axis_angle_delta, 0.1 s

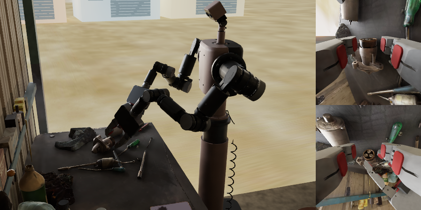R 515 -63 77, 48 42 -77, -67 75 -1, 75. L 577 27 53, 44 -48 -75, -55 52 -66, 70. Base. Camera 469 1687 856, -8 -94 -34, -100 8 0

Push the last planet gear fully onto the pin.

right position: 0.0 0.0 0.2; rotation: -0.60 -0.25 0.76 0.2; gripper: 7.5
left position: -0.1 -0.2 0.3; rotation: 0.26 -0.32 -0.91 0.1; gripper: 7.0
base: 0.0 0.0 0.0
